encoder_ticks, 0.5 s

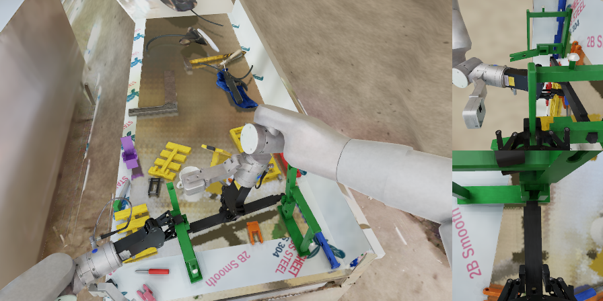R joints 109 8 -126 -59 63 18 62, 497 15 53, -6 33 -94, 97 22 1, 24. L joints -79 71 104 -99 25 -34 28, 450 130 123, 39 -92 0, 0 0 -100, 8. Camera 121 71 694, 68 -10 -73, -15 -99 0
3288,2142,617,1374,2762,2255,2759,24,1148,2858,3232,926,2330,1664,2368,8

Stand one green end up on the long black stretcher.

3284,2121,624,1381,2770,2269,2753,0,1148,2858,3232,926,2330,1664,2368,0
